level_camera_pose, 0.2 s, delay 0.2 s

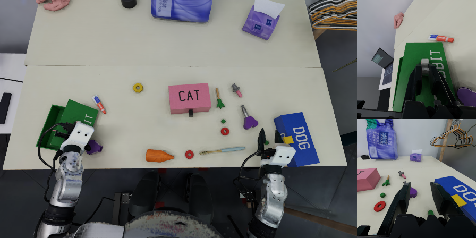R 310 597 127, 14 18 97, 99 -1 -14, 40. L -312 633 155, -20 51 84, 77 60 -19, 12. Camera 691, 3 96 27, 100 -3 0
R577649282514518597599499486040 L422658289480551584577560481012

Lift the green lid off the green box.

R577649282514518597599499486039 L429651290486553584583553480000
